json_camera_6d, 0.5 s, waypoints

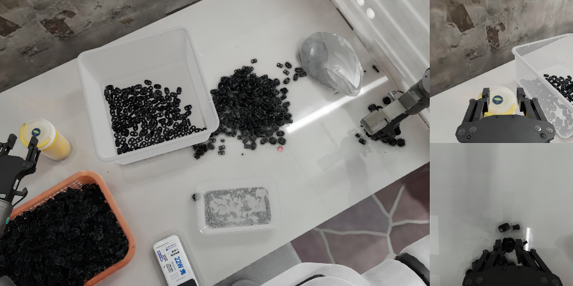R 418 -29 1029, -25 43 87, -54 -81 24, 21. L -419 -4 840, 13 -88 46, 99 13 -4, 40. Camera 1016, 0 -28 -96
{"right": {"position": [0.418, -0.029, 1.029], "rotation": [-0.804, 0.406, -0.434, -0.539, -0.807, 0.242], "gripper": 0.021}, "left": {"position": [-0.419, -0.004, 0.840], "rotation": [0.024, -0.461, -0.887, 0.991, 0.126, -0.038], "gripper": 0.040}}

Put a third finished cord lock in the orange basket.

{"right": {"position": [0.406, -0.033, 1.010], "rotation": [-0.796, 0.408, -0.447, -0.546, -0.803, 0.239], "gripper": 0.000}, "left": {"position": [-0.419, -0.004, 0.840], "rotation": [0.024, -0.461, -0.887, 0.991, 0.125, -0.038], "gripper": 0.040}}
